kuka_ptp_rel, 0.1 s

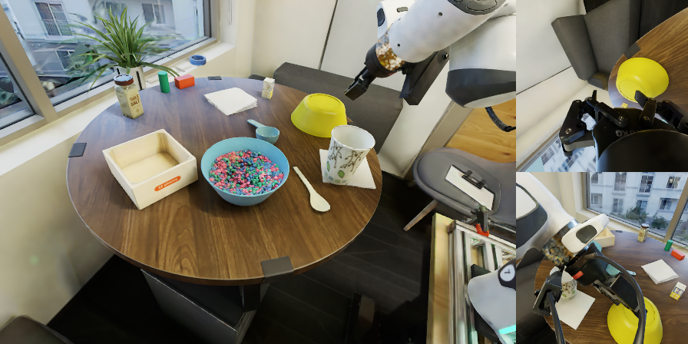R joints -24 -19 9 -144 -63 147 34, 504 -206 149, 37 -65 -67, 16 75 -64, 88. Camera 423 491 396, 32 -66 -68, -86 -51 9

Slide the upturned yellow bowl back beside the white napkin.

PTP_REL {A1 -0.02, A2 1.96, A3 -0.06, A4 2.62, A5 3.52, A6 -2.53, A7 1.98}
GRIP(87.2)
